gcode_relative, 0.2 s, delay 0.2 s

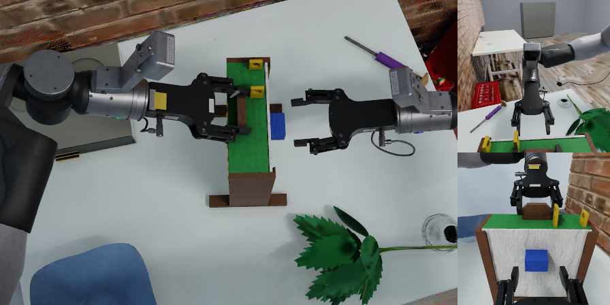R 413 -177 159, 25 95 -18, 97 -25 0, 57. L 435 -82 223, -24 -90 -37, -97 26 0, 52. Camera 157 14 980, 28 -8 -96, -28 -96 0

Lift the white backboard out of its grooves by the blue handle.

T1 G91 G1 X2.0 Y7.0 Z-1.6 A0.0 B0.0 C0.0 S56.9
T2 G91 G1 X0.0 Y0.0 Z0.0 A0.0 B0.0 C0.0 S34.7
